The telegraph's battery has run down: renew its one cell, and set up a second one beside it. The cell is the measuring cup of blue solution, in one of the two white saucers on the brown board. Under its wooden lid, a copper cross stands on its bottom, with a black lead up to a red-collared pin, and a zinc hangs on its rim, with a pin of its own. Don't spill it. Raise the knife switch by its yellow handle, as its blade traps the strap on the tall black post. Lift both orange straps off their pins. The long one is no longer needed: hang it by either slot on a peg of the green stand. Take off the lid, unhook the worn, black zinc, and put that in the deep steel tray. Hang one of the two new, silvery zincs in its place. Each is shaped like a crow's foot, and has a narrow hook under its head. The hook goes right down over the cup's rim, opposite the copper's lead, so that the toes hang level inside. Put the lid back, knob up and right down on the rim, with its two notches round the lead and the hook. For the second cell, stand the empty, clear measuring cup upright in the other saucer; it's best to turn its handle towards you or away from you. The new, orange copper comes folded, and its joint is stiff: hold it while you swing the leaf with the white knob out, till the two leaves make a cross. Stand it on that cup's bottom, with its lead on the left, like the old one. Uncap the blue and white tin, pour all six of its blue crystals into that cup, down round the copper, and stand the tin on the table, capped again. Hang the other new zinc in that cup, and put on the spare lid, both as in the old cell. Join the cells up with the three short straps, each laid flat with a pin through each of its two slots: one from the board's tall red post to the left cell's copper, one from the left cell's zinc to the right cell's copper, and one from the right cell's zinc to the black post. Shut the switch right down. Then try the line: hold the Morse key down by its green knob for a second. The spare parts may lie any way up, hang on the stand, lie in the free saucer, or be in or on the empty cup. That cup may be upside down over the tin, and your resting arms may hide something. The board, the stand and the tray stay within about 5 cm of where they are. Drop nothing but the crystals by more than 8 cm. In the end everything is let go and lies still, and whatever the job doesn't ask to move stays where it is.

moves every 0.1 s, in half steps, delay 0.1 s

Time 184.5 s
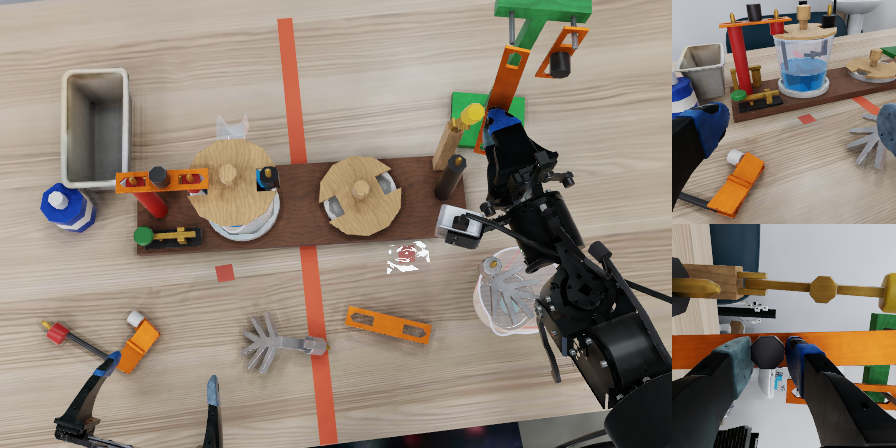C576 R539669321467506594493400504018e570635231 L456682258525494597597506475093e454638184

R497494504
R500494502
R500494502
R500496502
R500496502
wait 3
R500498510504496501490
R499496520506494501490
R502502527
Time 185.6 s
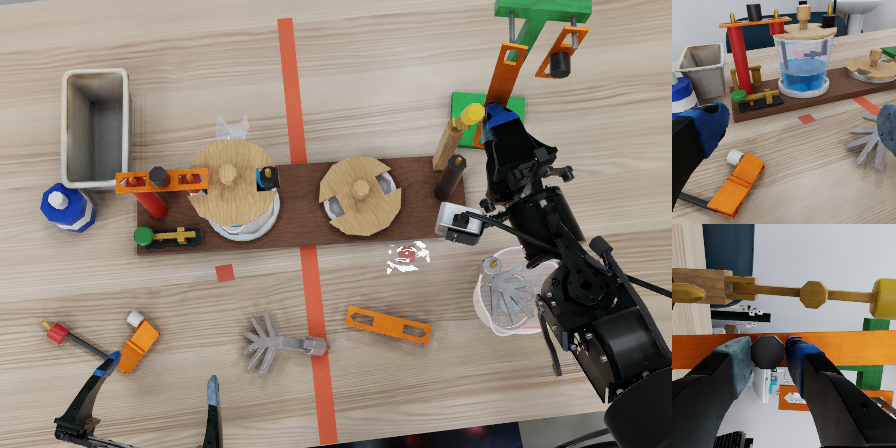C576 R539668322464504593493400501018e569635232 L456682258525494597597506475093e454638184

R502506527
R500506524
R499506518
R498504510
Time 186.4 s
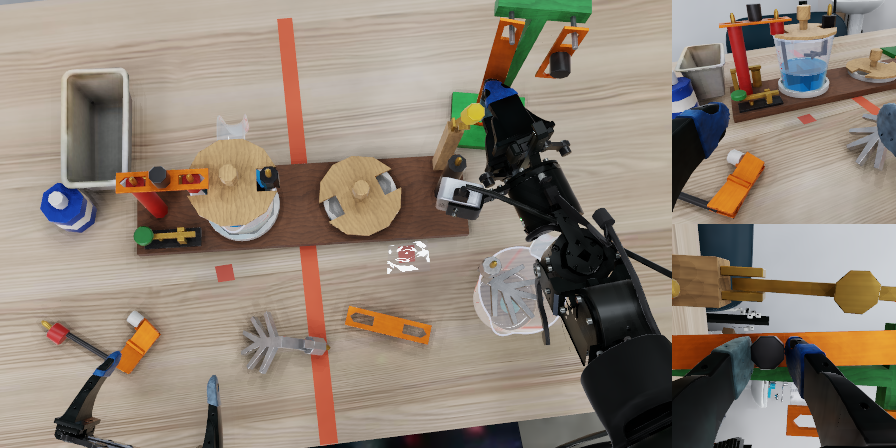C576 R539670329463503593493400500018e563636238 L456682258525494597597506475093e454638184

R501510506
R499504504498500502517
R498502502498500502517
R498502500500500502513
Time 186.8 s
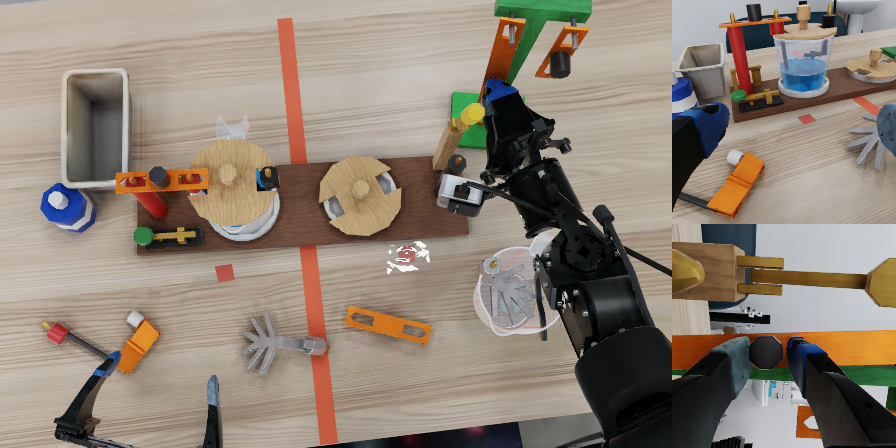C576 R540671330464503593493400501025e562636240 L456682258525494597597506475093e454638184

R500504498
R498506498
R498506498
R500504498
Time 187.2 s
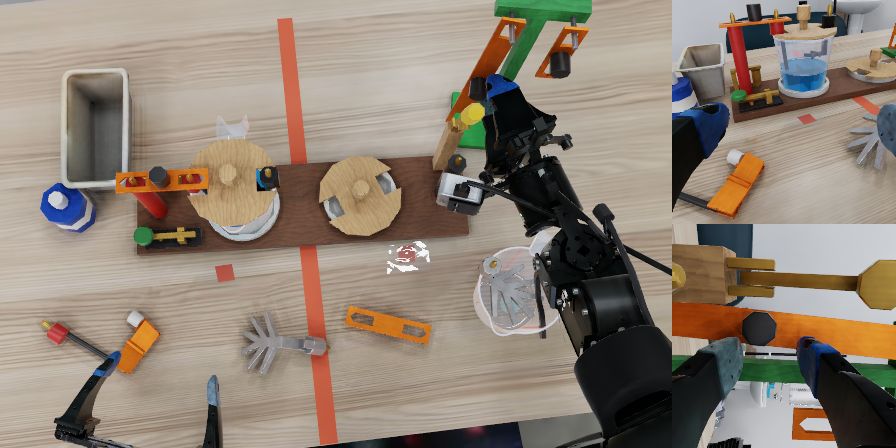C576 R539671330464502593493400500031e562636240 L456682258525494597597506475093e454638184

hold
hold
hold
hold
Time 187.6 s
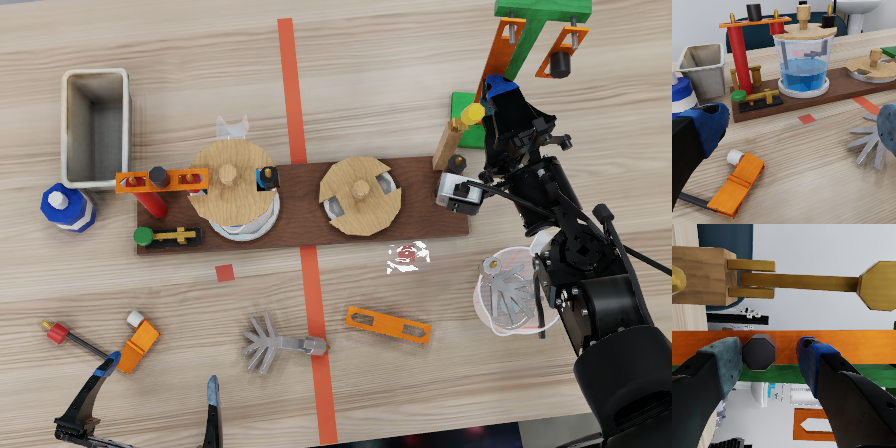C576 R539671330464502593494400500031e562636240 L456682258525494597597506475093e454638184

hold
hold
hold
hold
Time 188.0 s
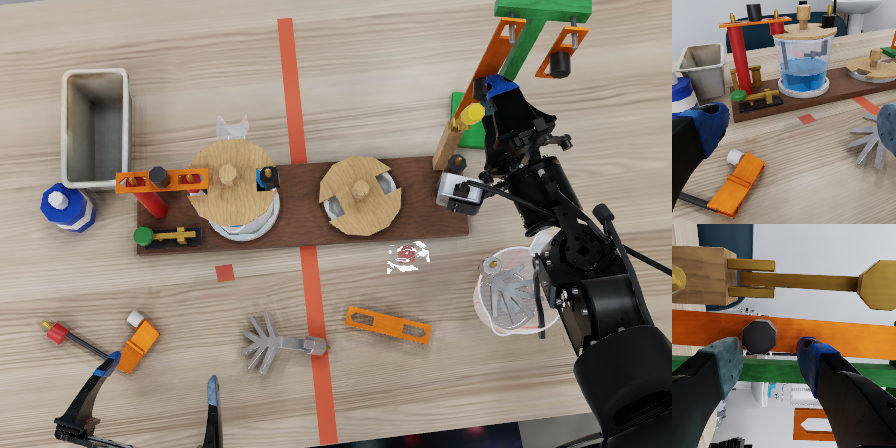C576 R539671330464502593494400500031e562636240 L456682258525494597597506475093e454638184

hold
hold
hold
hold
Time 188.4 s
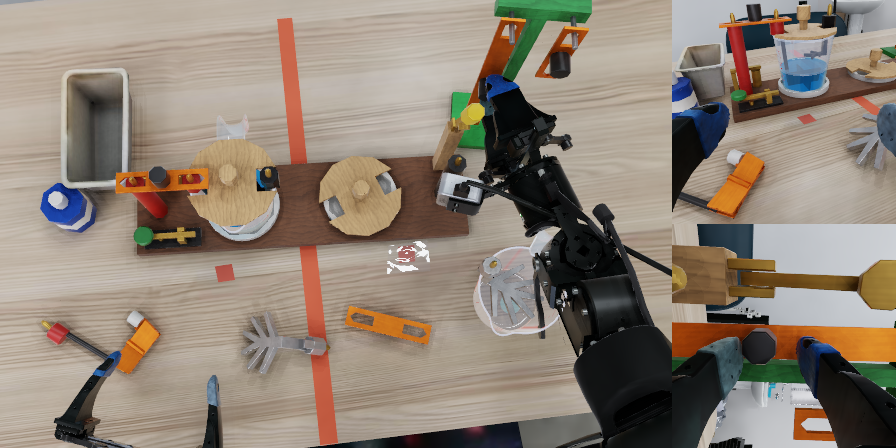C576 R539671330464502593494400500031e562636240 L456682258525494597597506475093e454638184

hold
hold
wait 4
R506498485
R511494469
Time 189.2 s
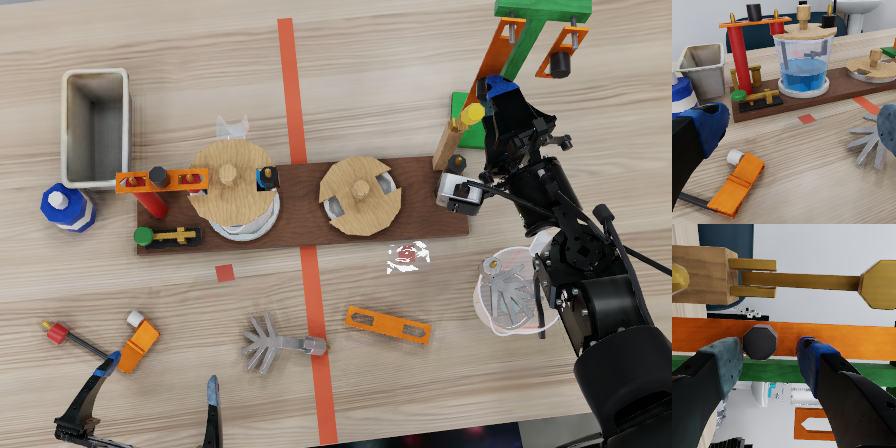C576 R540671329464503593494400501031e564636238 L456682258525494597597506475093e454638184

R514470460498504500500
R517446458498506502500
R506424459490512513500
R500418460478520523500
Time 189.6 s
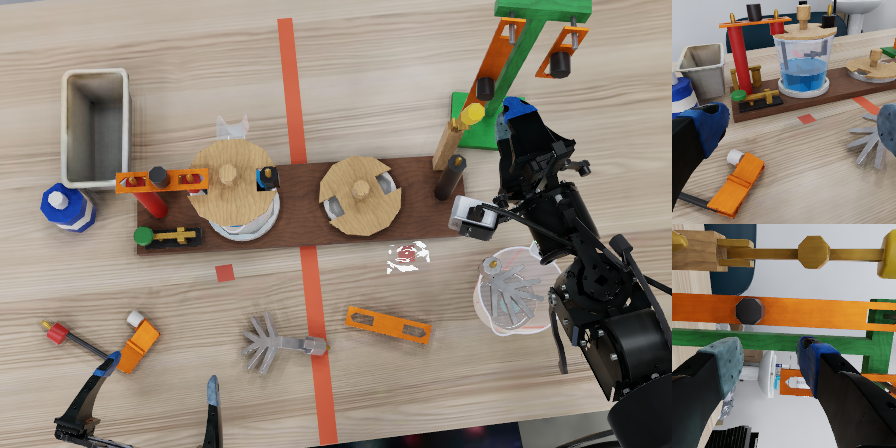C576 R544665320471509595497400509031e571634227 L456682258525494597597506475093e454638184

R489428456475522531500
R489448454472524534500
R489478452470524536511
R489494452470526536511e480510456
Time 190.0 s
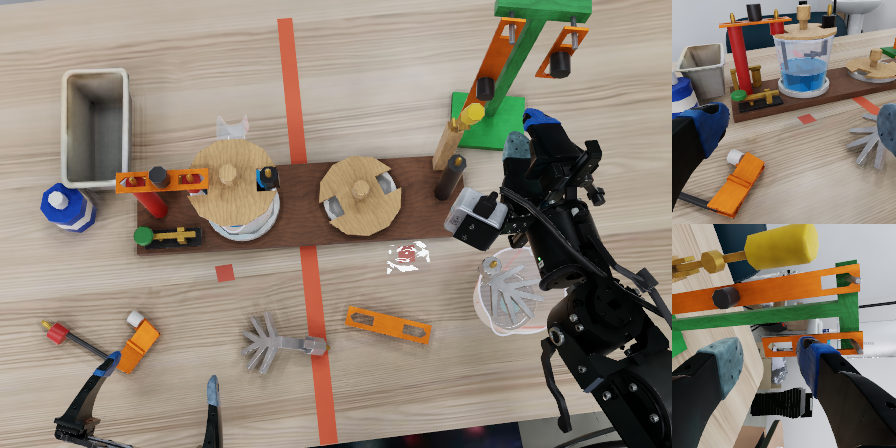C576 R543656311485525596524407528036e575631217 L456682258525494597597506475093e454638184

R491510452468528536507e470516459
R493512452468530537500
R495514455468530537500
R493514454468530536500
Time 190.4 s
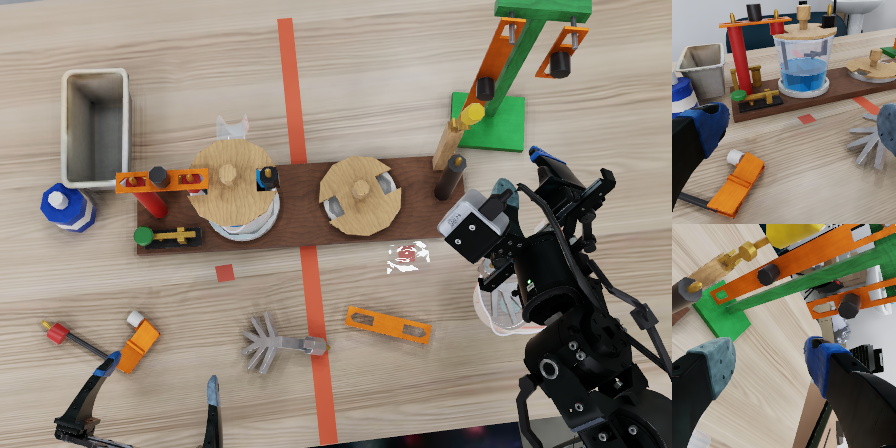C576 R542659303495544589550424541041e570633210 L456682258525494597597506475093e454638184

R495514455468530536500
R495514455468530536500
R497516455468530536500
R497516455468530536500
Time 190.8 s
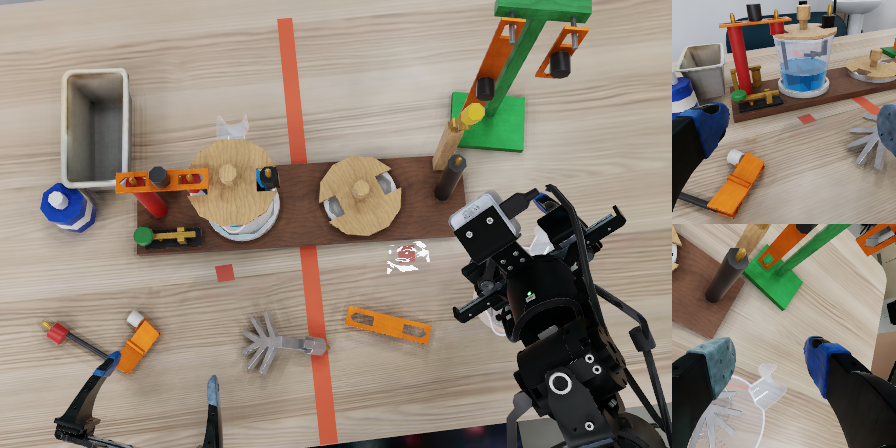C576 R541664292499567574579455542041e563636205 L456682258525494597597506475093e454638184

R497516453466532535500
R497516455466532535500
R498518459470530534500
R500518464471528532500
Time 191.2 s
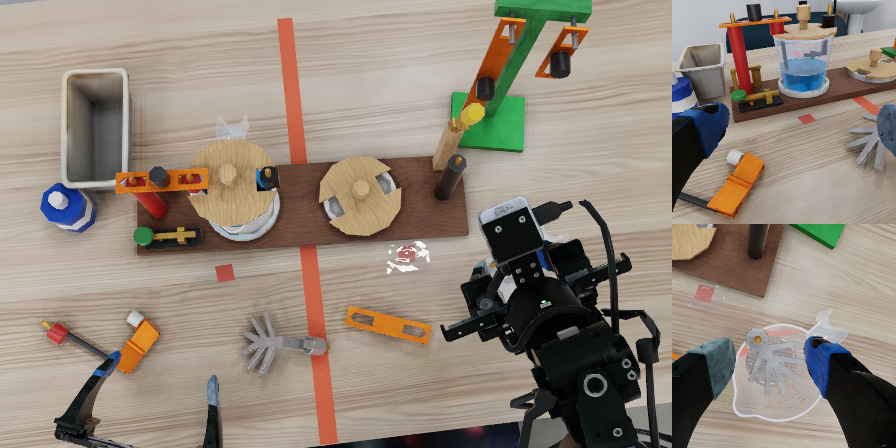C576 R541668283495582557593483532041e557638203 L456682258525494597597506475093e454638184

R499522484481518519500
R499526504493510509500
R497518506497506504500
R497506504e509500505
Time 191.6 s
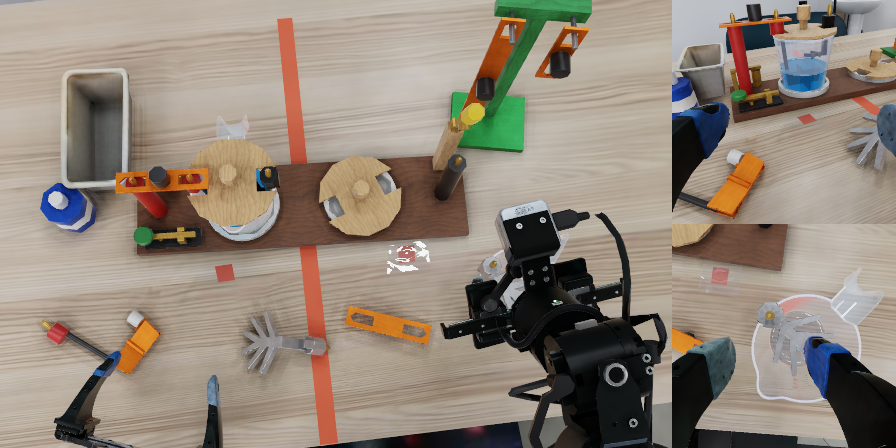C576 R540673280491588547598499522041e554639203 L456682258525494597597506475093e454638184

R497498504e512498504
hold
hold
hold
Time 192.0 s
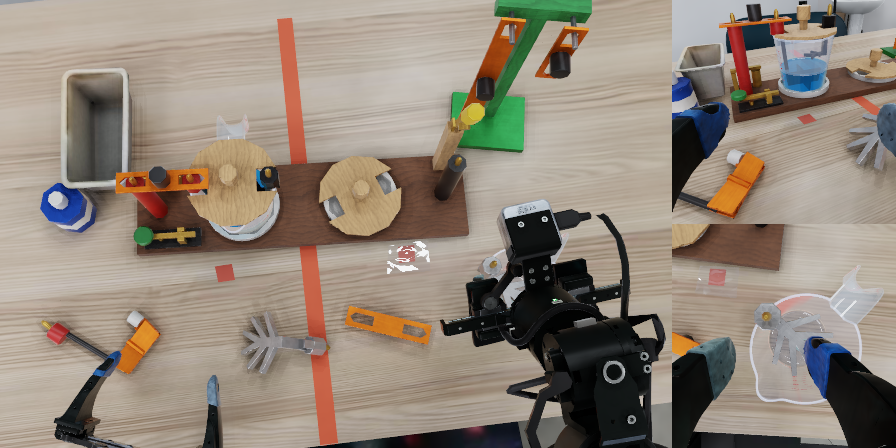C576 R541673280491587548598498521041e555639204 L456682258525494597597506475093e454638184

R496516514502498502500
R492534525
R492542523
R495538519500498500500
R496526512
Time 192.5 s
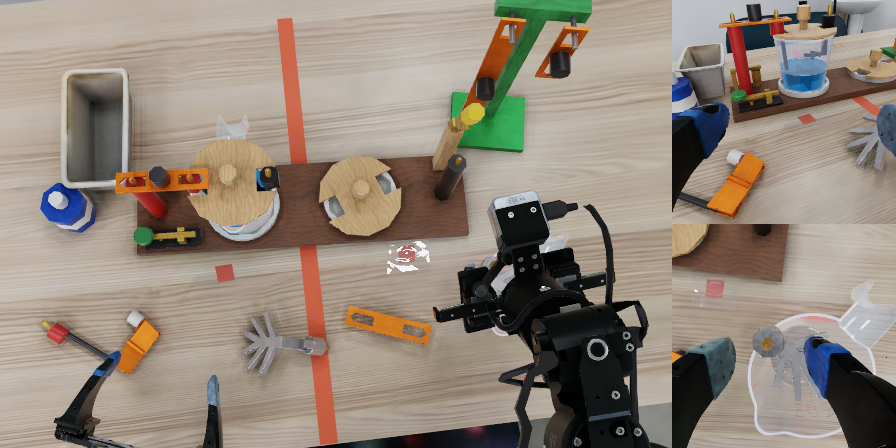C576 R540679285490587549598499522041e554640206 L456682258525494597597506475093e454638184

R497514504
R498504502500498500460
R500500502500500500460
R500500502500500500473
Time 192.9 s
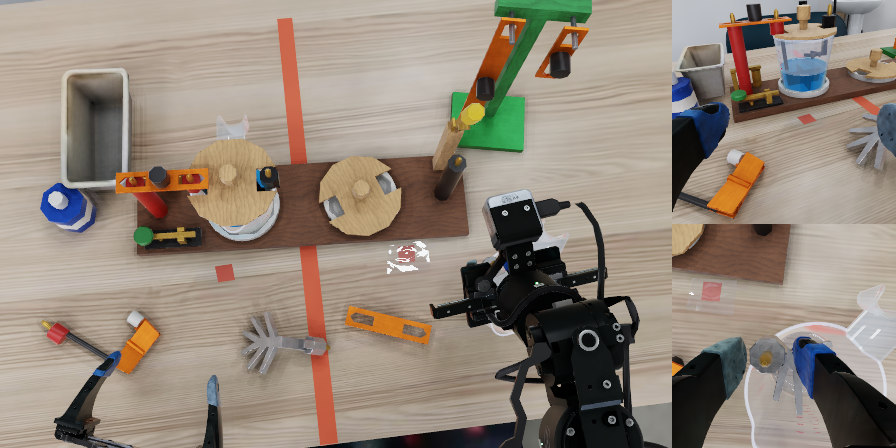C576 R539681285489587549597500522019e554640207 L456682258525494597597506475093e454638184

R500500502500500500482
R500500502500500500482
R500500500500500500482
R500484500
R500466500
R500444502
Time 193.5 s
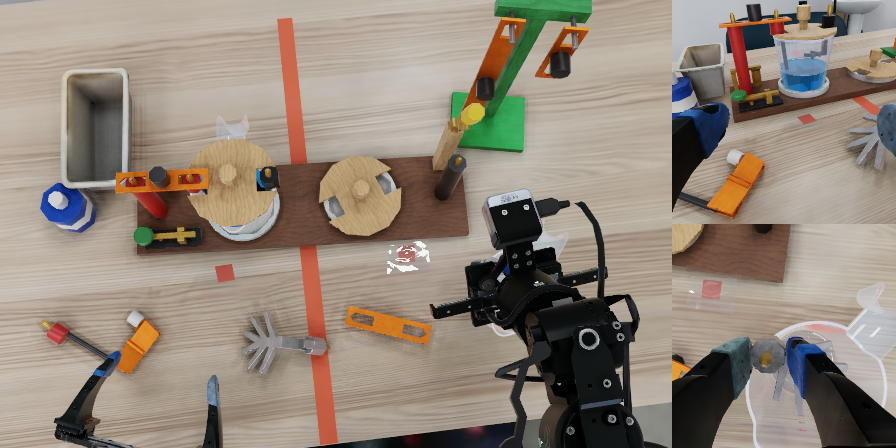C576 R539680285489588547597500523019e554640208 L456682258525494597597506475093e454638184

R501430506
R517436509504506499490e524496516
R531446509504510499490e530494515
R569462511504522499490
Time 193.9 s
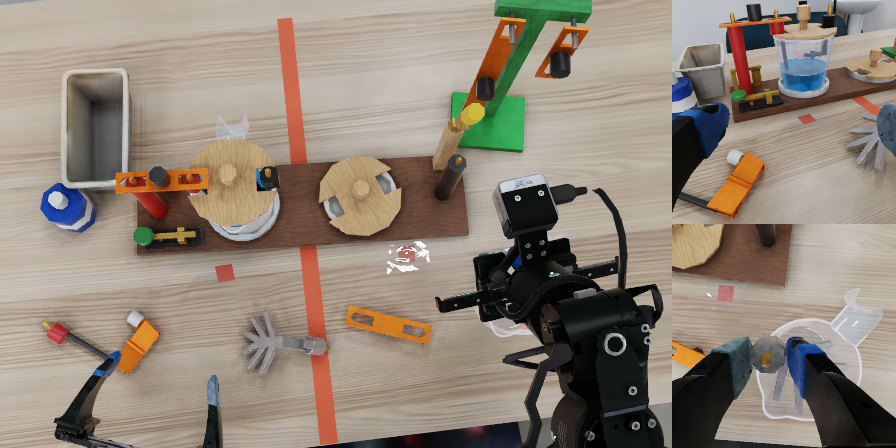C576 R541669285490588547598500520019e557640210 L456682258525494597597506475093e454638184

R599470511504534499490
R628478510500546498490
R637482507500552498490e541484506
R621518503500560498490e524490500
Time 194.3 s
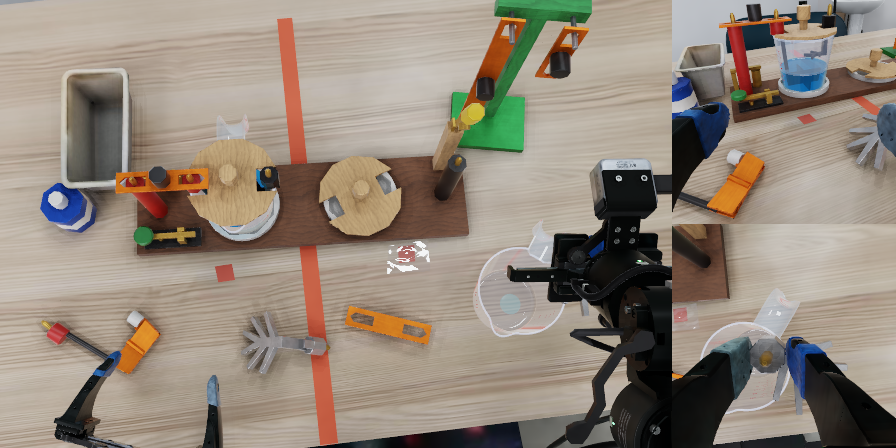C576 R563664288504587549600501490019e560639211 L456682258525494597597506475093e454638184

R599550499501562496490
R558590489496558501490
R532608489497556504490
R511600492499542504490
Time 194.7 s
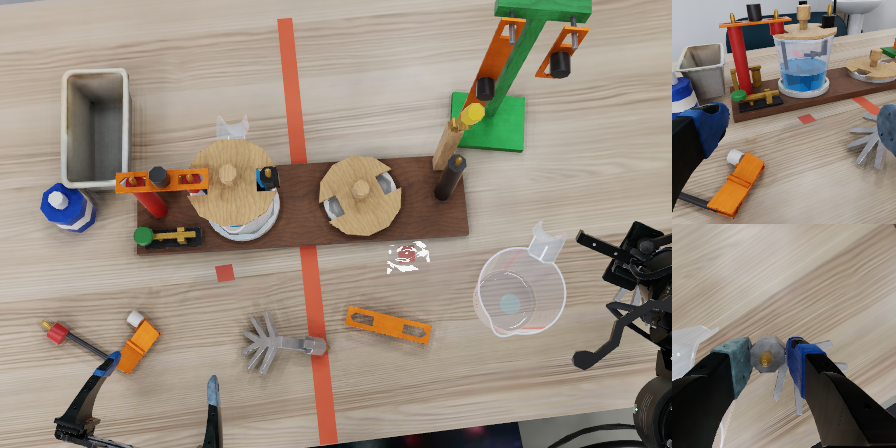C576 R579678288527586544586499449019e558640212 L456682258525494597597506475093e454638184

R501584492497528504490
R503558496498514502490
R500544498
R500526500
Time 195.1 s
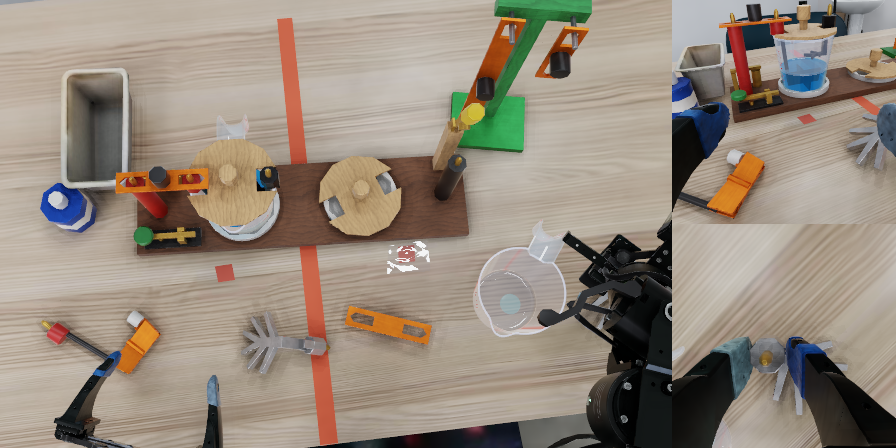C576 R581691287531586539579500438019e552642214 L456682258525494597597506475093e454638184

R498516500
R499506504502498500527
R499502504502498500527
R500500502500500500521
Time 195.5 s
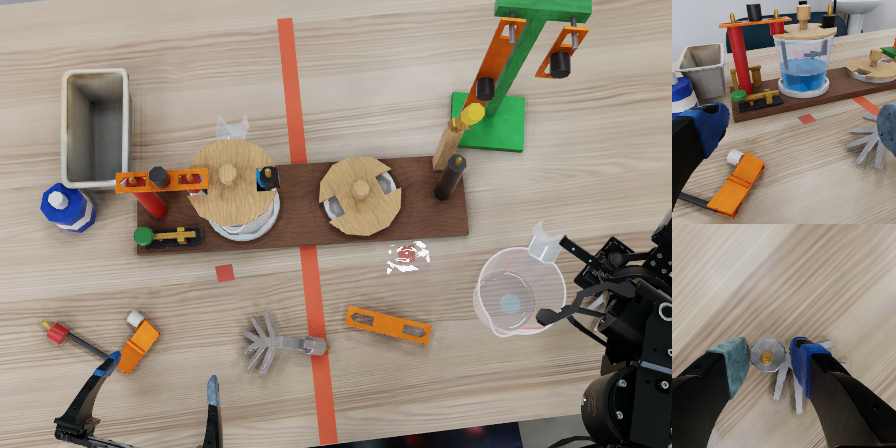C576 R580693287531587539579500439031e551642214 L456682258525494597597506475093e454638184

R498500500500500500505
hold
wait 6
R496482489
R489464480
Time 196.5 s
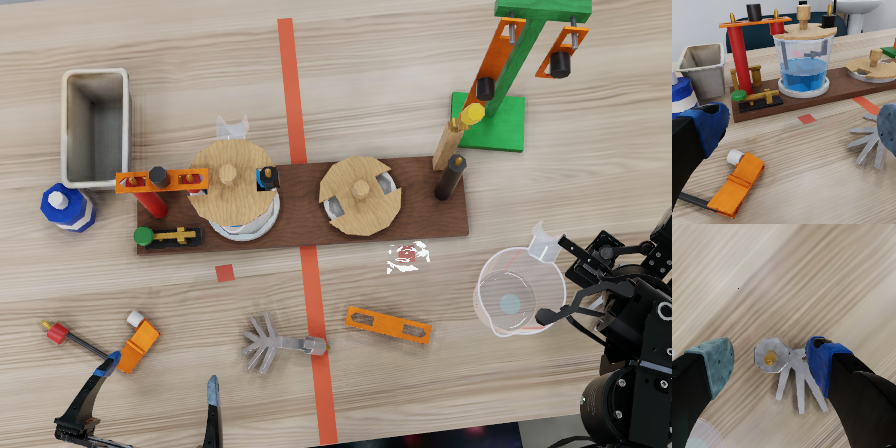C576 R580692286530587539579500439042e551642213 L456682258525494597597506475093e454638184

R481450477
R477444478
R454442497507484497500
R433442516512468498500
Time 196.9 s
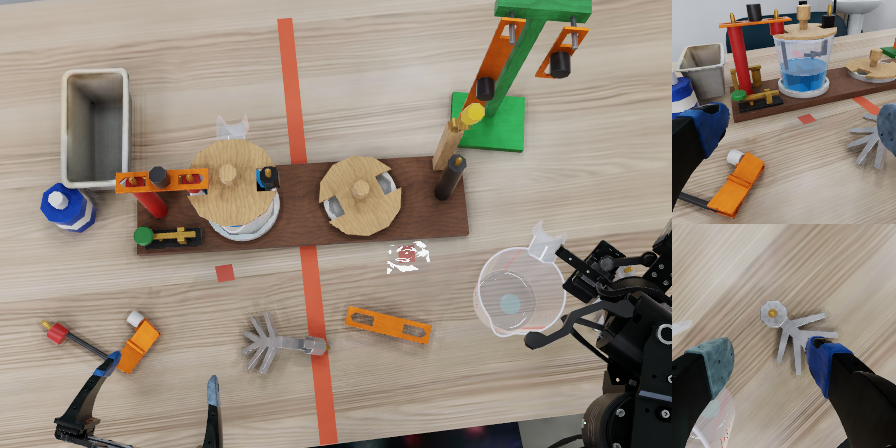C576 R574682283530586541581500441042e551641208 L456682258525494597597506475093e454638184

R405434528516454499500
R392424532519448497500
R381434536518442499500
R379450538521440497500e524498516
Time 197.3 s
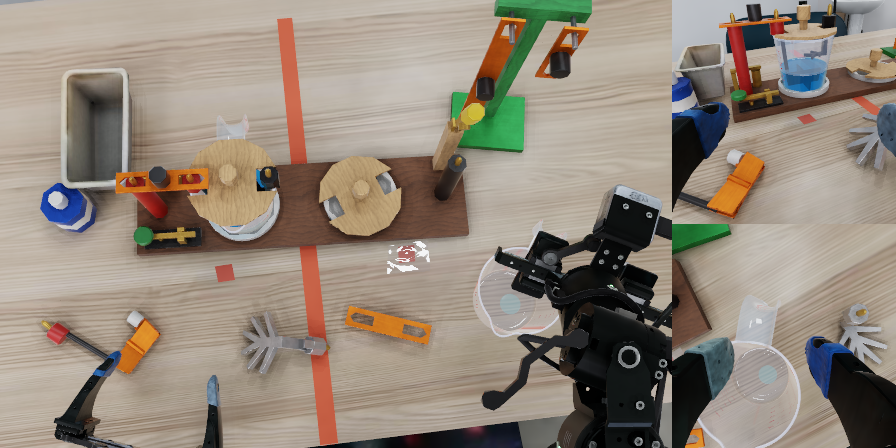C576 R552669288512580559596505474042e552640206 L456682258525494597597506475093e454638184

R379492538521440497500e520500517
R376524539521440497500
R382564530515444496500
R388578529515446496500
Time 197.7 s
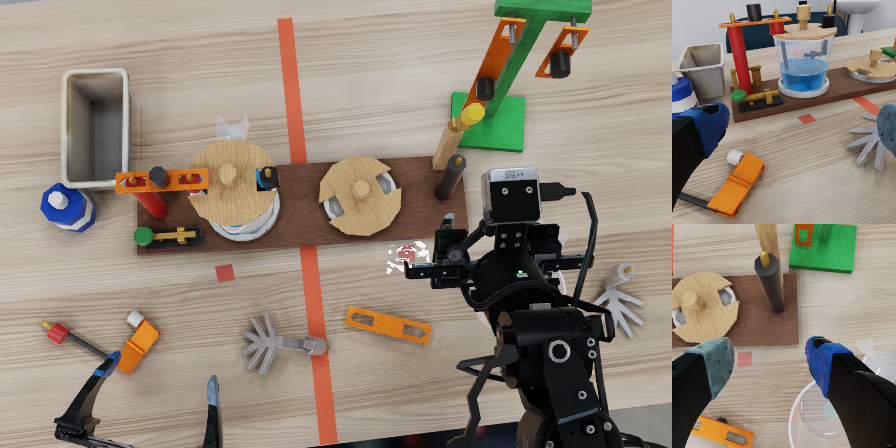C576 R530670295489570570599504511042e553641209 L456682258525494597597506475093e454638184

R405578524511454496500
R419566524509462497500
R448550524504478499500
R472538526502490498500
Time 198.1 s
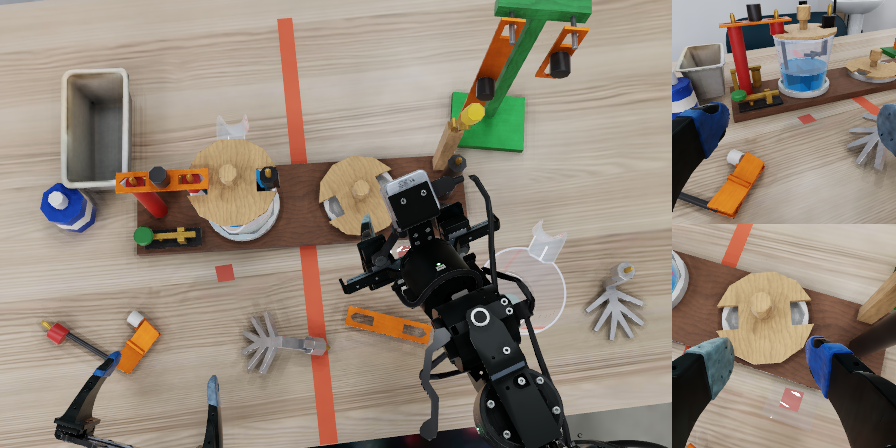C576 R511684301467564569591501542042e551643217 L456682258525494597597506475093e454638184

R489520517
R497508506e506500513
Re509498507
R506500503
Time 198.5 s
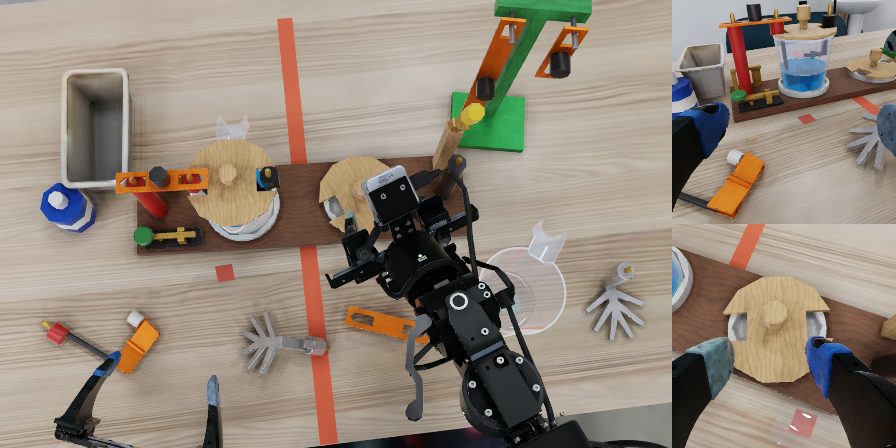C576 R509687303466564569590500544042e550643221 L456682258525494597597506475093e454638184

R506500503
R504500503
R504500503
hold
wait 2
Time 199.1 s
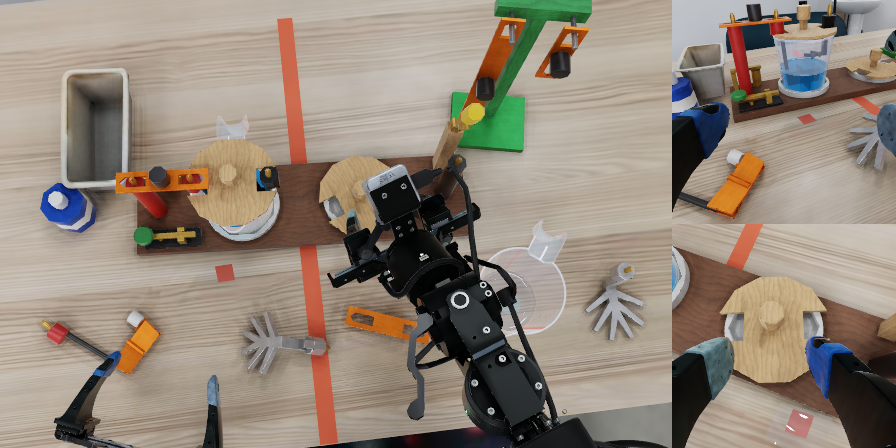C576 R509687303467564569590499544042e550643222 L456682258525494597597506475093e454638184

hold
R496510514
R490520525498500500500
R484524528
R480524525
R483520518
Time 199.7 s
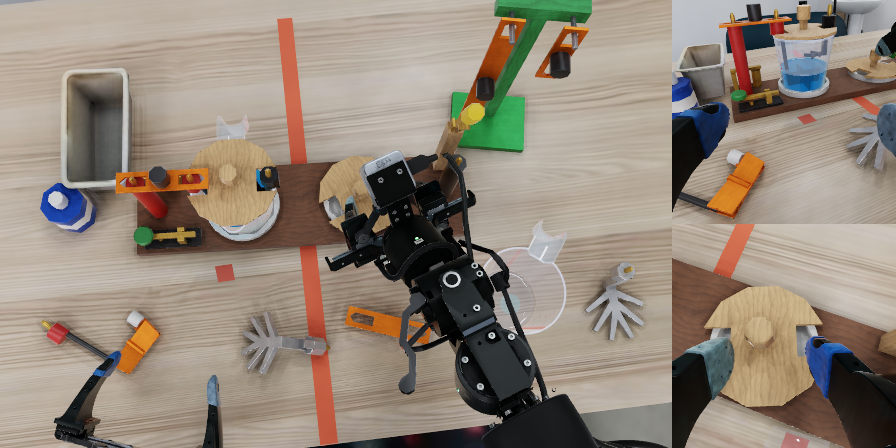C576 R508691309468564569590499543042e548643227 L456682258525494597597506475093e454638184

R486516512
R489510506e503498519
R491506503e508496515
R498504500498498498460
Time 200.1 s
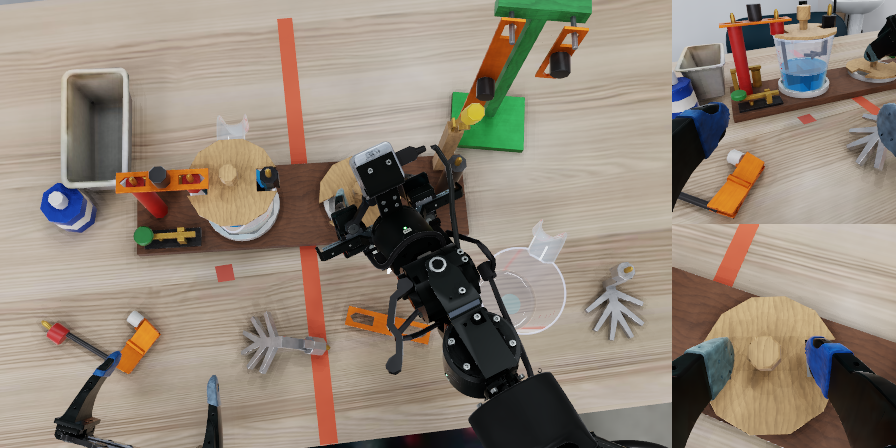C576 R506693311467564569590500543042e547643230 L456682258525494597597506475093e454638184

R500502500498498500460
R498500500500498500471
R502502500500500498483
R500502498500500498483
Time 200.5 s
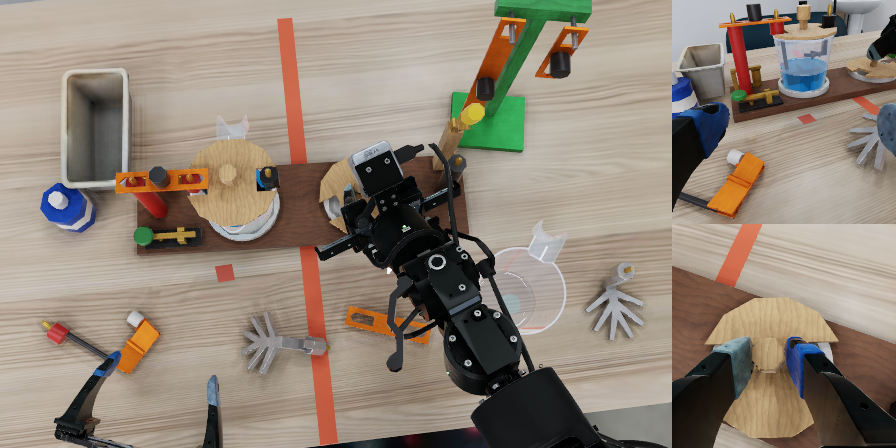C576 R506693311466565568590501544018e547643231 L456682258525494597597506475093e454638184

R500502498500500498483
R500486498
R500468500
R502450498
R501440496
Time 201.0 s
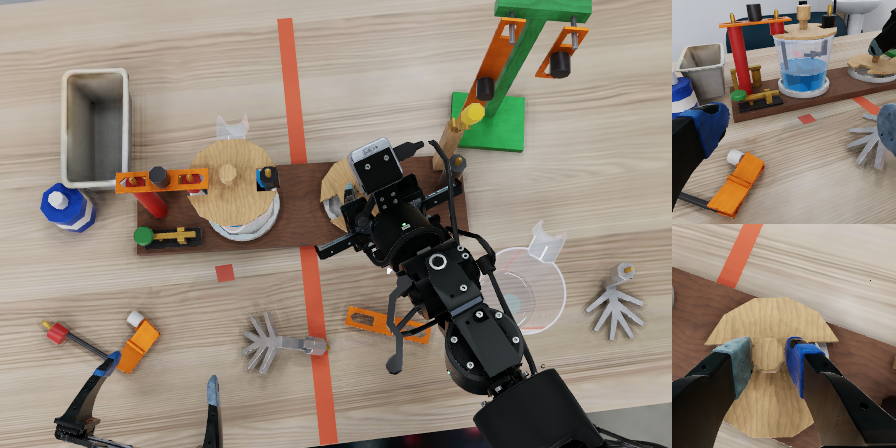C576 R506689310467566567590499544018e549643229 L456682258525494597597506475093e454638184

R511432471502504502490
R522430447502508502490
R532422424502510502490
R540412415504510503490
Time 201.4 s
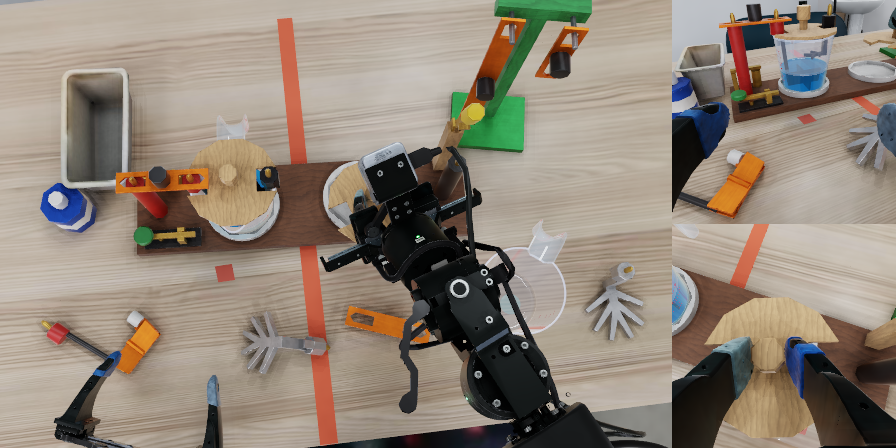C576 R510676301471567569592500539018e555641220 L456682258525494597597506475093e454638184

R565418431504514503490
R589432449502520502490
R616458484504524501490
R624478507504524501490e551462472
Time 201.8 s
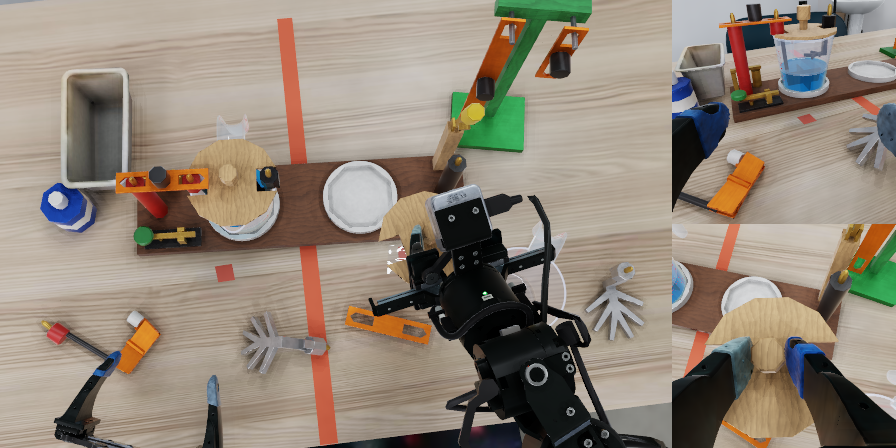C576 R527663291479565573596502526018e564636208 L456682258525494597597506475093e454638184

R636490523503528496490e543468486
R635494527501528496490
R635500529500526498490
R634502533502526498490
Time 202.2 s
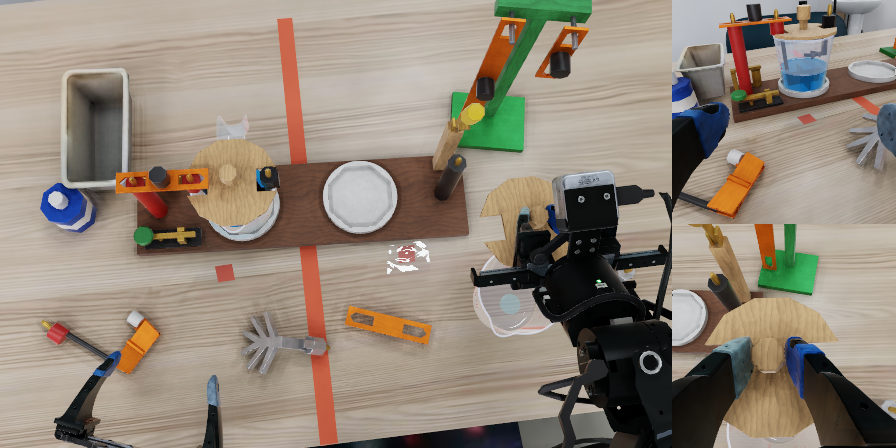C576 R553662296493565576600501508017e571632207 L456682258525494597597506475093e454638184

R620524549500530498490
R603544565500532498490
R565568579502530500490
R535588586500528500490
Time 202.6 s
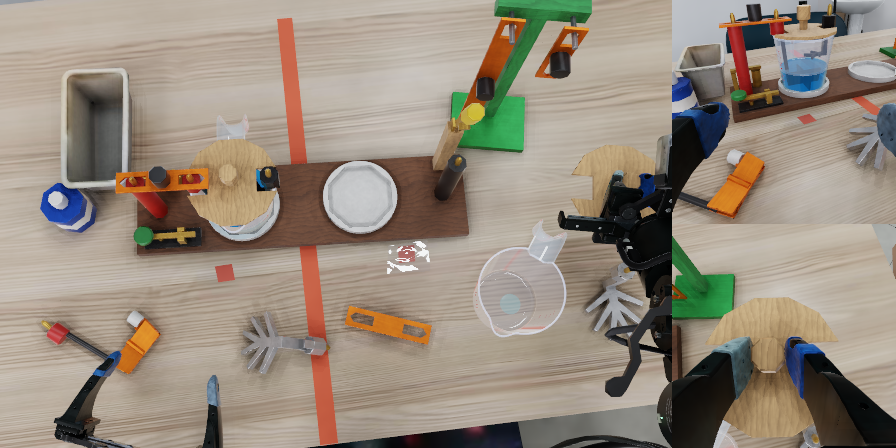C576 R574668307510564577599499488018e571633214 L456682258525494597597506475093e454638184

R511596585497526504490
R505592582497524504490
R501580559498516502490
R498570536498510502490
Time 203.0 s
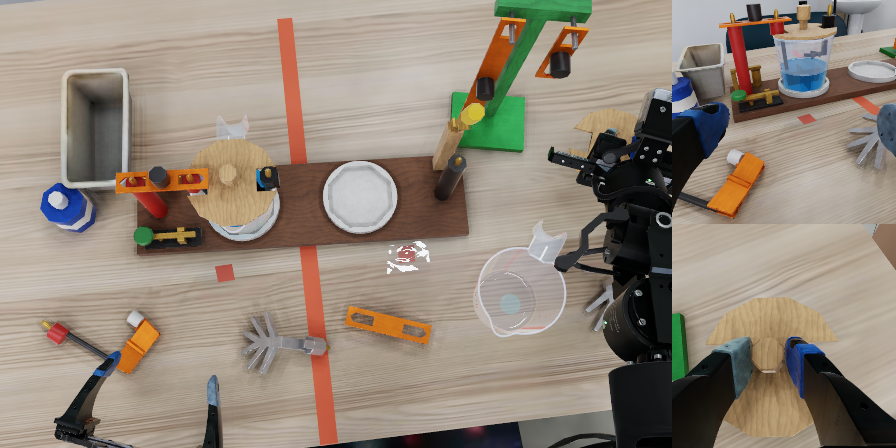C576 R579685323524563574595500470017e563638233 L456682258525494597597506475093e454638184

R498556514
R493544503
R494526499
R494516499
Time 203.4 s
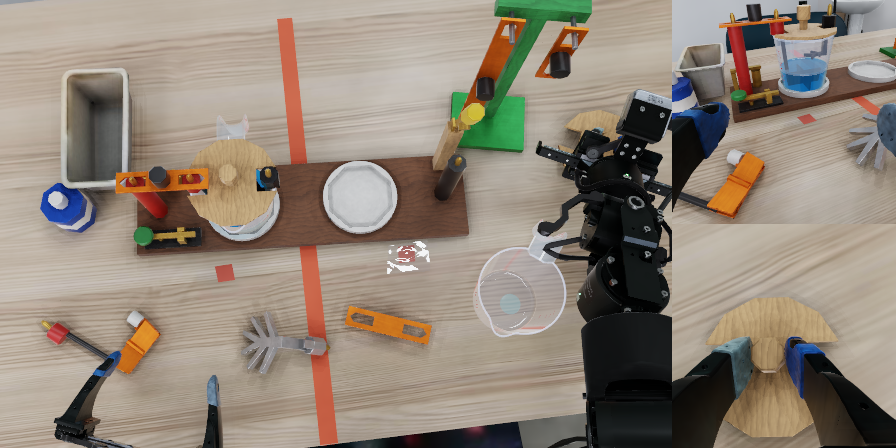C576 R580696326527564572594499465018e558637243 L456682258525494597597506475093e454638184

R493504503500498502527
R491500505500498502527
R491498505502498500521
R491500503502498500505
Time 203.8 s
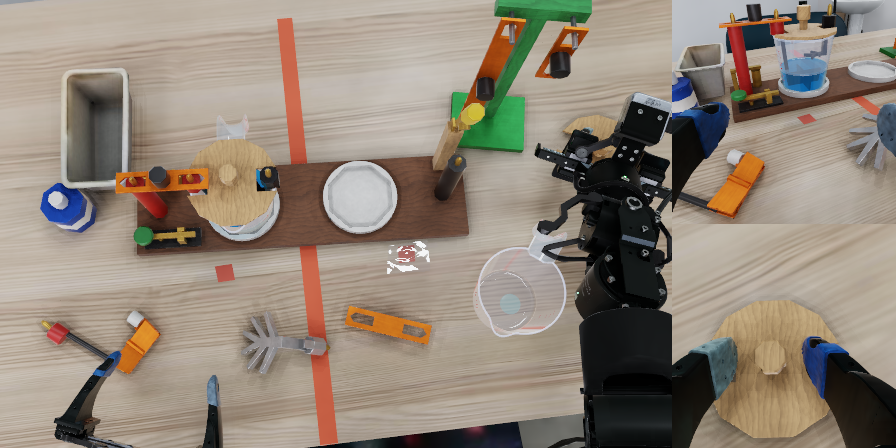C576 R580696326527564572594500465041e557637244 L456682258525494597597506475093e454638184

R492502501
R494502501
R496502499
hold
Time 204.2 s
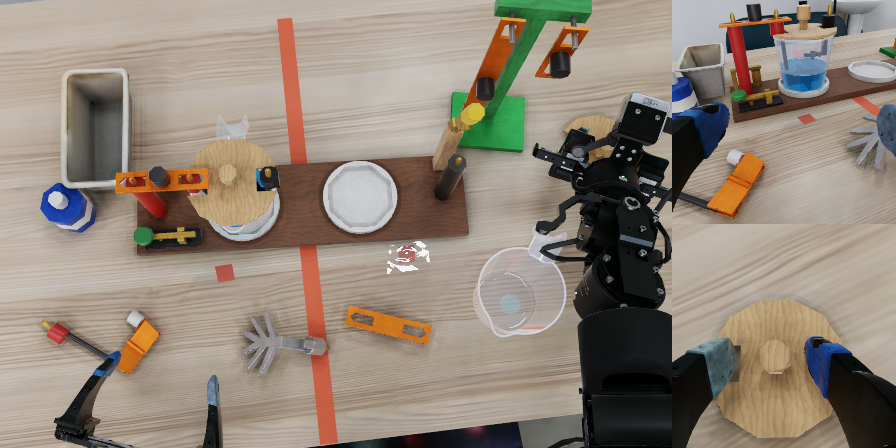C576 R579696327526564572594500466041e558637242 L456682258525494597597506475093e454638184

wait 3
R495482491
R491462482
R488446474500498502500
R492436470
R474440449496496499500
